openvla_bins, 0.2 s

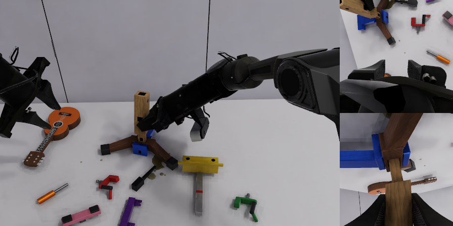R -56 23 824, -77 44 47, -27 45 -85, 26. L -240 5 706, 38 50 78, -28 86 -42, 37. Camera 618, 0 -78 -62

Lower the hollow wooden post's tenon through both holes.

128 132 130 128 128 128 0 128 128 128 128 128 128 96
